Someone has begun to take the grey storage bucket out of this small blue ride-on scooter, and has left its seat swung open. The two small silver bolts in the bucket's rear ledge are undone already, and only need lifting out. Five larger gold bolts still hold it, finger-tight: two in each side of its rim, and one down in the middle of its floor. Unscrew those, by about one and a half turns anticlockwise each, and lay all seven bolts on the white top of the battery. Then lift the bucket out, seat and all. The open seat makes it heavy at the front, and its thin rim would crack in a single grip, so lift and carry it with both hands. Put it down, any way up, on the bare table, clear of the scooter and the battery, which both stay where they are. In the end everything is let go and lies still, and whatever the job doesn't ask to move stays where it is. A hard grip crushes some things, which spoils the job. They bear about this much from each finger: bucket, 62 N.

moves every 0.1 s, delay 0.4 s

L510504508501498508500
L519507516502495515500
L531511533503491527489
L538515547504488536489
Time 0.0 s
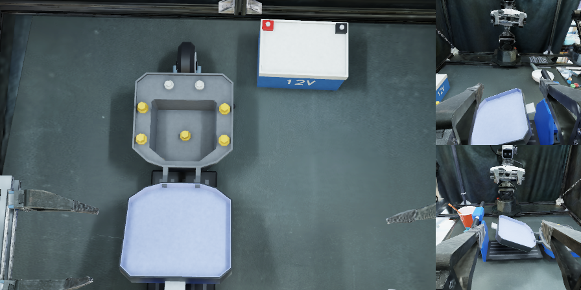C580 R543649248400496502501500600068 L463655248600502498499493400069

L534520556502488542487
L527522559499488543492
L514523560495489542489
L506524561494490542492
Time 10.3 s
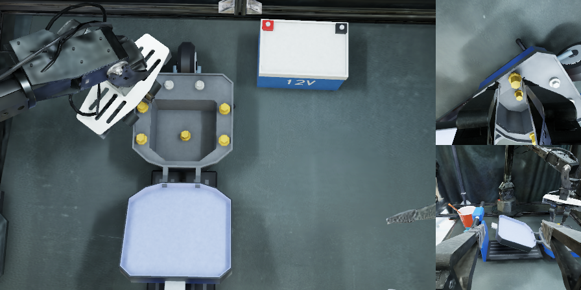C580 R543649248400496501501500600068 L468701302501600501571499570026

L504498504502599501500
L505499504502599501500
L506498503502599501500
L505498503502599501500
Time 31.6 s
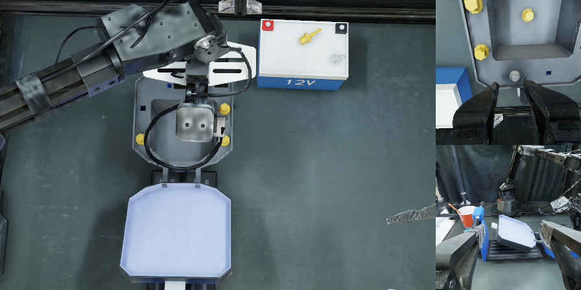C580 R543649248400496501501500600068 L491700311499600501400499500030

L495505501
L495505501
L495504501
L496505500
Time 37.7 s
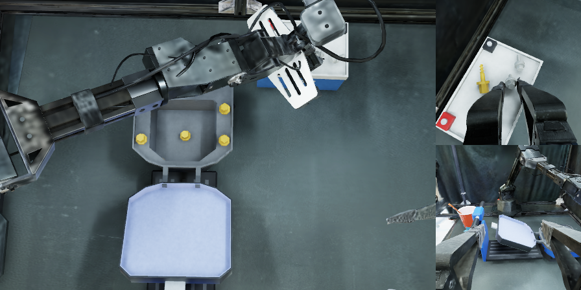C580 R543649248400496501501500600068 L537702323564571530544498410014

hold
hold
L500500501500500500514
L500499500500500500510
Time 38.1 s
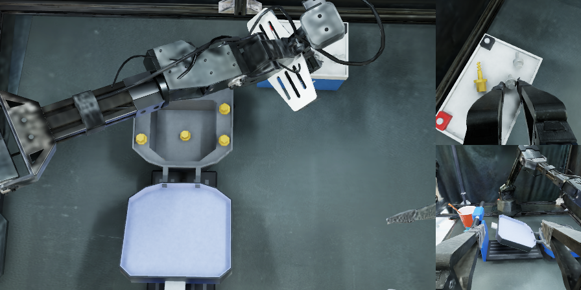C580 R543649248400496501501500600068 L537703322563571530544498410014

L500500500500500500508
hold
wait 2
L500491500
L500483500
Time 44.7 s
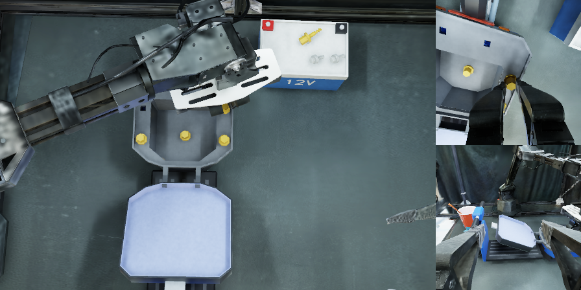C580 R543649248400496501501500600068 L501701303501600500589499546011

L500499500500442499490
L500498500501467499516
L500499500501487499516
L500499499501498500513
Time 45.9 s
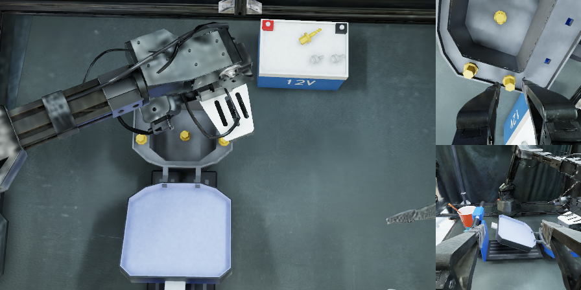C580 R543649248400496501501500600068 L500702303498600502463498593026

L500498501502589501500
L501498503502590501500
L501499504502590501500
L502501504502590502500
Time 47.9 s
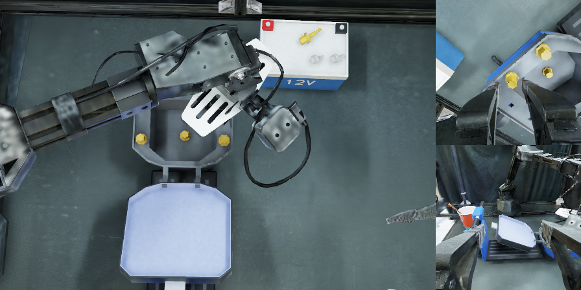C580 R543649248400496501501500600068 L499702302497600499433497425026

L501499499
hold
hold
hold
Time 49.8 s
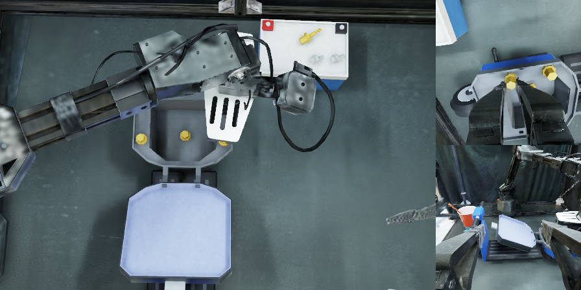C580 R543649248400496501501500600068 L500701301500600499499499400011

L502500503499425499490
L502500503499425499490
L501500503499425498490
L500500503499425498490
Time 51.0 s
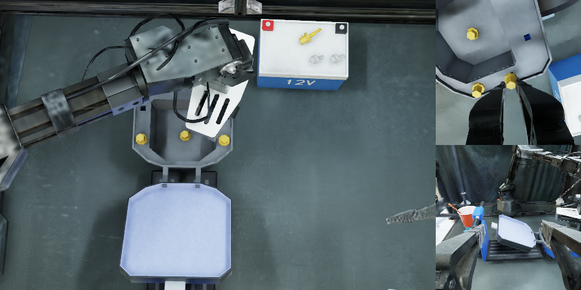C580 R543649248400496501501500600068 L501700303501600501526499596011

L498491501
L498492502
L499495502
L500497502
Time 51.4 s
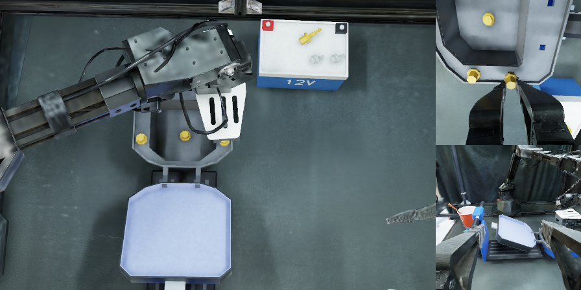C580 R543649248400496501501500600068 L501699303501600502492498600011

L499498503
L499499503
L499499503
L500499502
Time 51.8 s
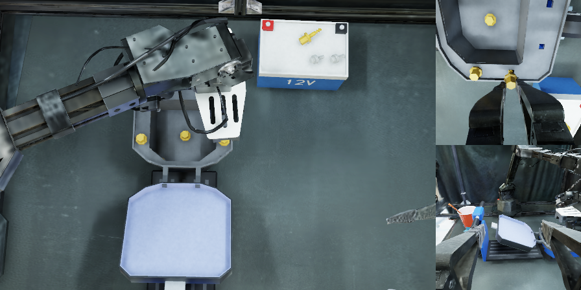C580 R543649248400496501501500600068 L500698302500600501492499600011

L500499502
L499501502
hold
hold
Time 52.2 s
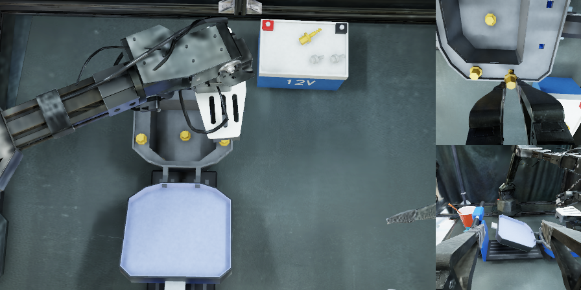C580 R543649248400496501501500600068 L500697302500600502491498600011

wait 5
L500492500500502500490
L501483501500504500490
L509478504504526497490
L517478507508548493490
L524486508511561492490
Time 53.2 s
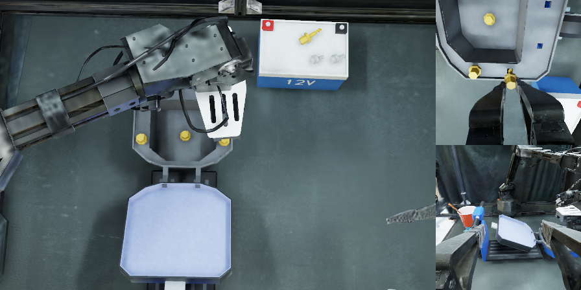C580 R543649248400496501501500600068 L500697303500600502491498600011

L526490508514563492490
L527493509517564493490
L528496509519564494490
L530497511522563495490
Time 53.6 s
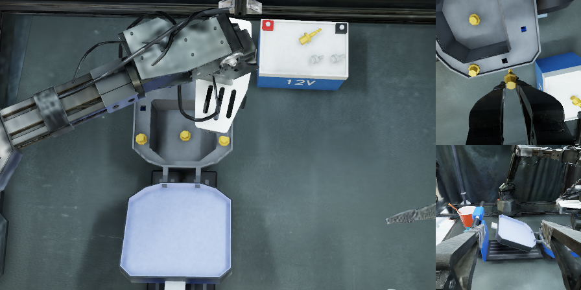C580 R543649248400496501501500600068 L504692304506600505530494595011

L532499513525562496490
L536501518529560497490
L538504522531558497490
L544505531536554496490
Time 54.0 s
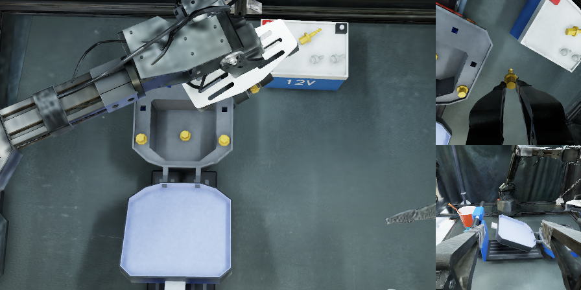C580 R543649248400496501501500600068 L512689307522597512588475541011

L548507539540552494490
L546514542539544494490
L541519544536535494490
L526522531522520495490
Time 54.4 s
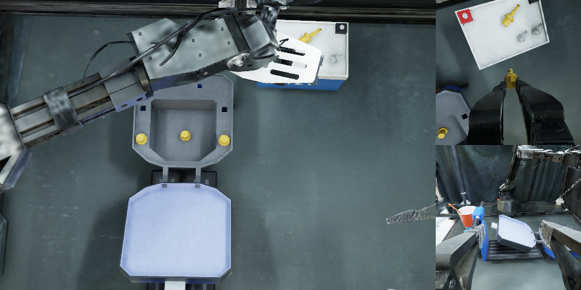C580 R543649248400496501501500600068 L524690313540590520587470460011

L514522517511508496490
L507513506504502498490
L503510501
L502506499
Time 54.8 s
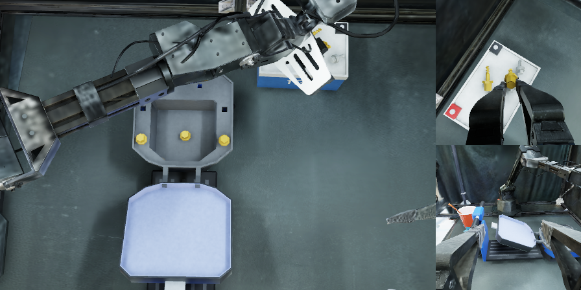C580 R543649248400496501501500600068 L538696325559575529550494413011

L502505499
L501505500
L502505499
L502503498
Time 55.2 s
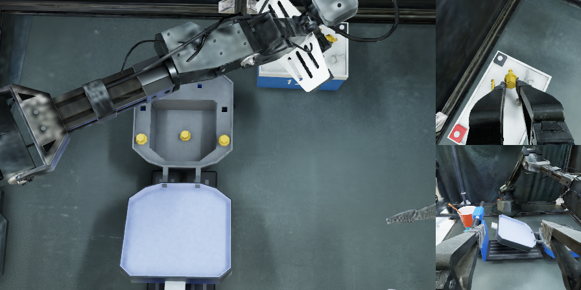C580 R543649248400496501501500600068 L540699328562572531546498411011

L501503498
hold
hold
hold
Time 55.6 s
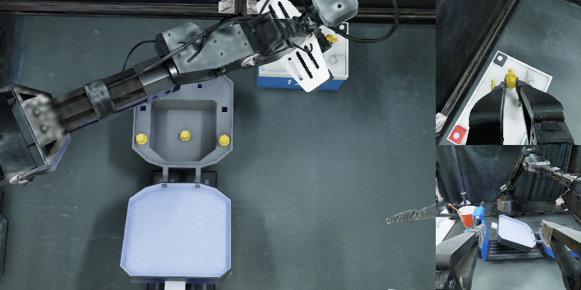C580 R543649248400496501501500600068 L540700328563572531546498411011

hold
L500501499499500500514
L501499500500500500513
L501499500500500500511
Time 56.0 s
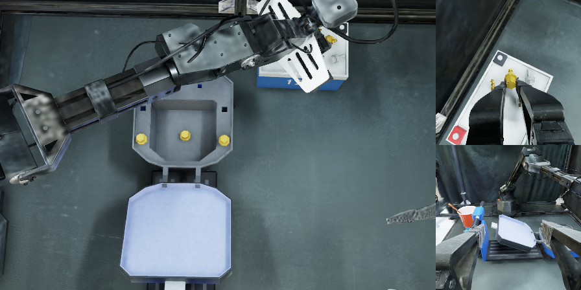C580 R543649248400496501501500600068 L540700328563572531546498411011

hold
hold
hold
L501498500
L500489499501502501500
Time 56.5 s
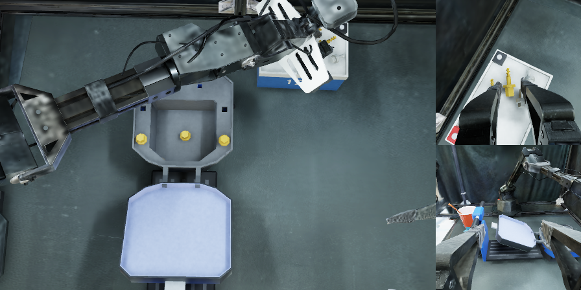C580 R543649248400496501501500600068 L540701328562572531546498411023

L499482498503504502500
L489480489512519513500
L481477480521533523500
L476477473525543528500
L474482469525547530500
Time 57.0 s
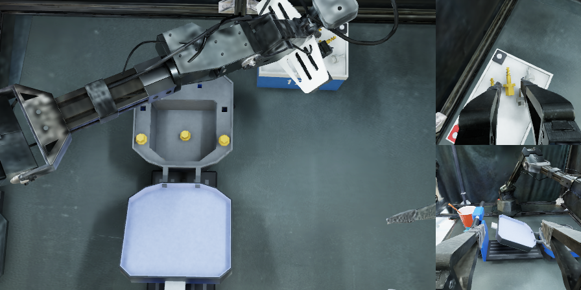C580 R543649248400496501501500600068 L540700328561573530545499411023

L471490468523550530500
L470492469521551529500
L469492470518552527500
L469492470516552526500
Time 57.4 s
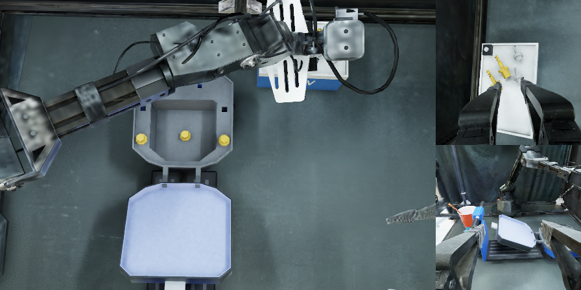C580 R543649248400496501501500600068 L534697322552582525499530405023

L468494470513554525500
L469495469511555524500
L468495468508556523505
L468495468506557522505
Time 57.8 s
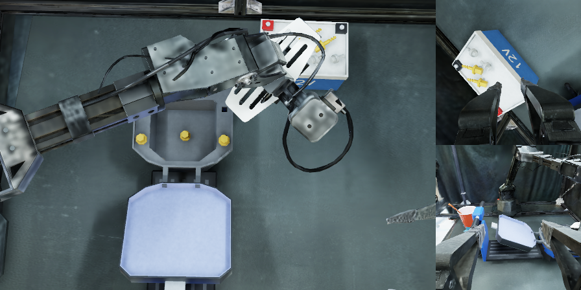C580 R543649248400496501501500600068 L524696312536592518429539441023

L468496468503558521500
L468497468501558520500
L469503470498555517500
L471508472496551515500
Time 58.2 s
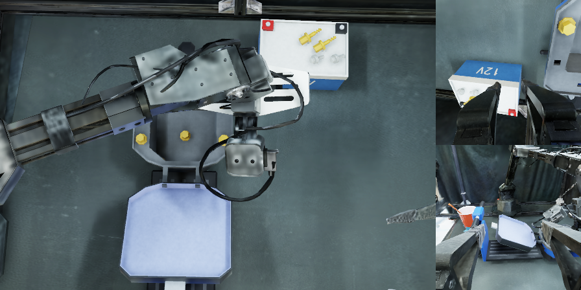C580 R543649248400496501501500600068 L513694303519597512402518511026

L480516481497531510500
L489520489498512505500
L494520495499502502500
L495518497
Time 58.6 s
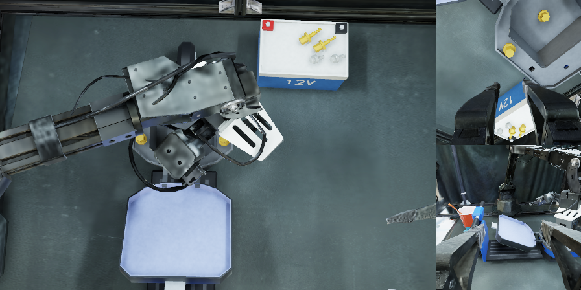C580 R543649248400496501501500600068 L504694294504600505434499576028

L495513497
L495509497
L494507497
L494507497
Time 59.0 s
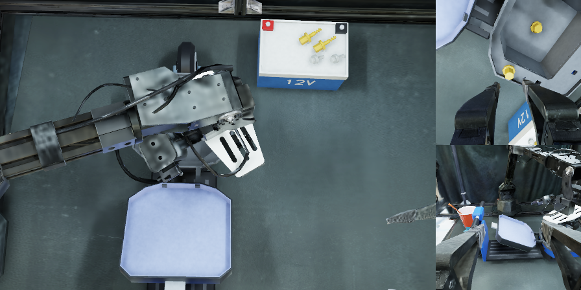C580 R543649248400496501501500600068 L501699291500600503449497586028

L496505498
L498503499
L499502499
L499502499
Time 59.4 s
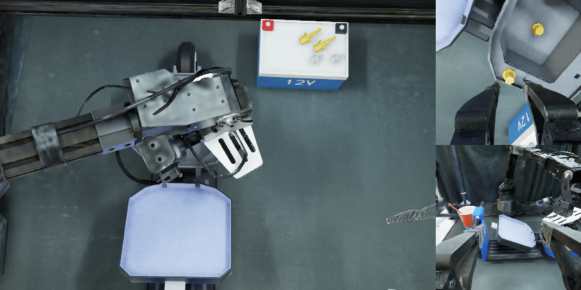C580 R543649248400496501501500600068 L500701291500600503449497586028

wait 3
L500500501500500500472
L500500501500500500472
L500500501500500500485
L500500500500500500490
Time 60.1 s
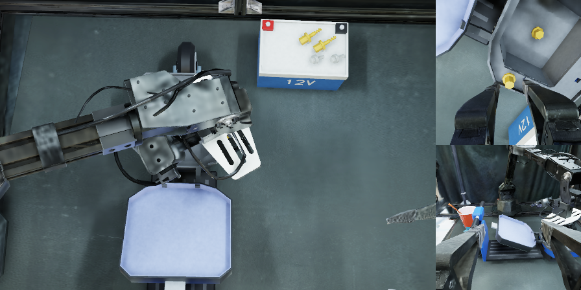C580 R543649248400496501501500600068 L500702291499600503450497586028

L500500500500500500490
L500500500500500500490
L500500500499482499490
L500500500499463499490
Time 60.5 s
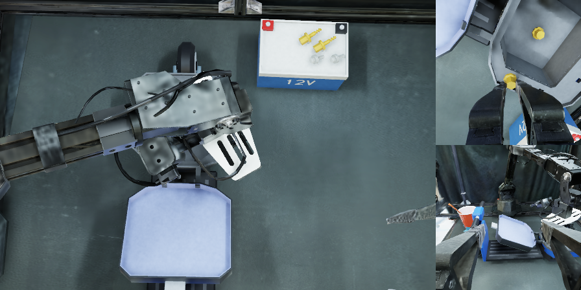C580 R543649248400496501501500600068 L500702290499600503450497586011

L500500500499439499490
L500499500499425498490
L500499500498419498490
L501499500498417498490
L501499500498417498490
L502499500498417498490
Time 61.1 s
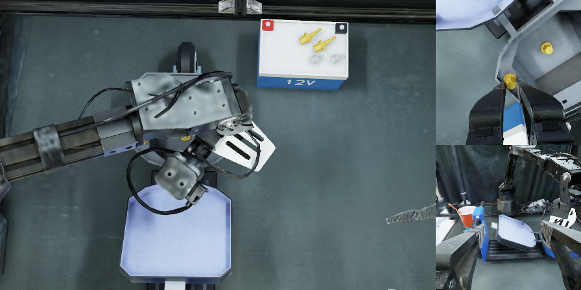C580 R543649248400496501501500600068 L499702290498600502412497547011

L502499501498417498490
L502499501498417498490
L502499501498417498490
L502499501499416498490
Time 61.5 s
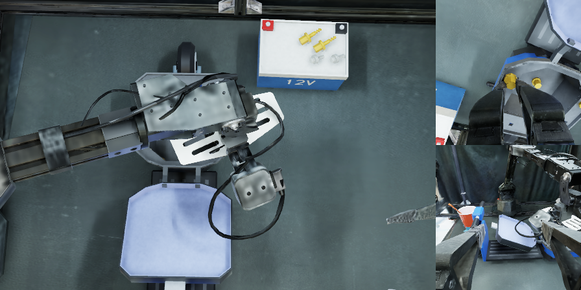C580 R543649248400496501501500600068 L499702289498600500416498446011

L501499502499416498490
L502499502499417498490
L502499502498417497490
L502499502499416497490
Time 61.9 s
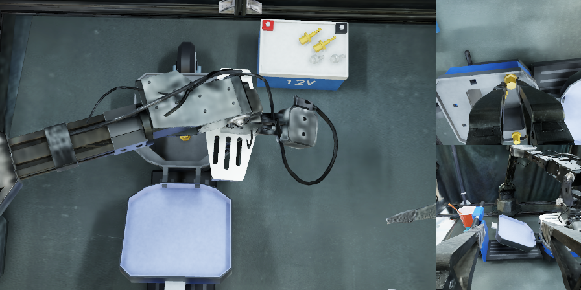C580 R543649248400496501501500600068 L500702288499600499508499400011

L501498501499416498490
L501499501499417498490
L500499501499417497490
L500499501499417497490
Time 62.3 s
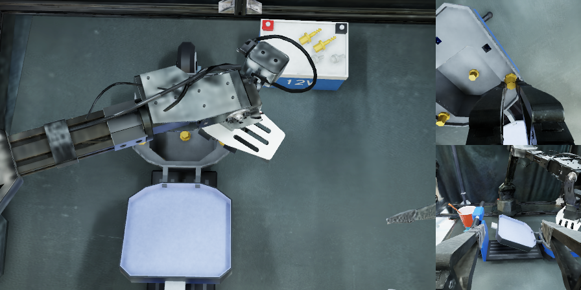C580 R543649248400496501501500600068 L501701289501600500592499460011

L500499501499417497490
L500499501499417498490
L500499500499430498490
L500499500499442498490
